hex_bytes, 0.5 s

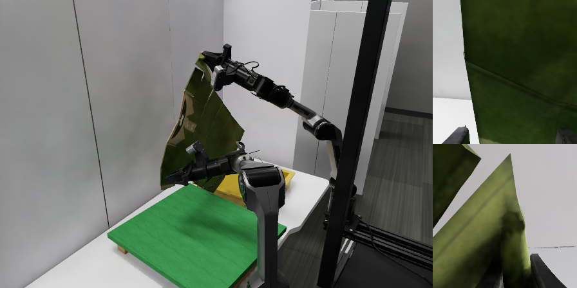R -34 234 1143, -80 -32 50, 17 -93 -32, 11. L -138 578 959, -93 34 15, 25 26 93, 44. Camera 866, 0 43 90, 100 0 0

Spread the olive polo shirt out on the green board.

800800800800800800FFF7FC7E98F88797FE7EE8C2
